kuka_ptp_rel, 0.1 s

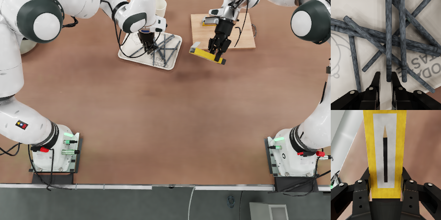R joints 19 44 4 -91 34 84 -97, 384 -187 112, -82 29 -49, 57 44 -70, 45. L joints -27 36 -14 -108 14 139 -1, 479 136 36, -4 4 -100, -75 -66 0, 18. Camera -222 21 1028, 35 2 -94, 2 -100 -1

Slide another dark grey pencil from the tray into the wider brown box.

R: GRIP(5.4)
L: PTP_REL {A1 -0.14, A2 0.00, A3 0.13, A4 0.00, A5 -0.09, A6 0.04, A7 0.05}
L: GRIP(18.4)
